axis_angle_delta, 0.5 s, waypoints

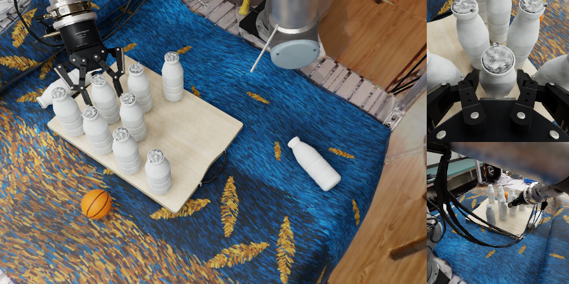R 525 -146 100, 31 64 -71, 90 -43 1, 60. Camera 783 312 765, -42 -27 -87, -62 79 6

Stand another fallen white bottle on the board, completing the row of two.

position: -1.0 -2.1 2.4; rotation: -0.09 -0.10 0.99 0.2; gripper: 6.1
